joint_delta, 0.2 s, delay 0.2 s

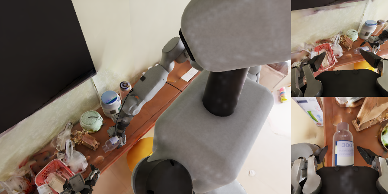R joints 4 69 -83 89 64 -28 0, 362 132 33, 8 49 -87, 99 -17 0, 93. L joints 119 -73 -71 -134 -24 27 34, 293 343 249, 78 -19 -59, -24 -97 0, 100. Camera -14 269 995, 39 -44 -81, -75 -66 0

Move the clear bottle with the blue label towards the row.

R506514481483514519499459
